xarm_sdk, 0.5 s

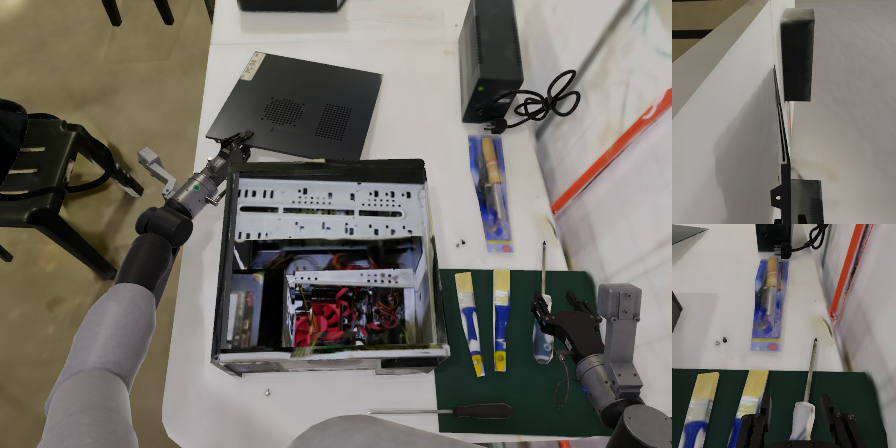R 394 -258 94, 82 17 -55, 20 -98 0, 47. L 628 359 59, 94 -32 -14, 14 -1 99, 14. Camera 112 63 831, 42 9 -90, 21 -98 0
right.set_servo_cartesian([393.7, -257.9, 94.3, -179.9, -56.8, 11.3])
right.set_gripper_position(565)
left.set_servo_cartesian([628.3, 359.0, 59.2, 97.9, 2.1, 71.2])
left.set_gripper_position(174)

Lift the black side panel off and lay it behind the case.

right.set_servo_cartesian([393.6, -258.0, 94.1, -179.9, -56.8, 11.4])
right.set_gripper_position(563)
left.set_servo_cartesian([627.0, 358.9, 58.3, 106.2, 4.4, 71.9])
left.set_gripper_position(846)
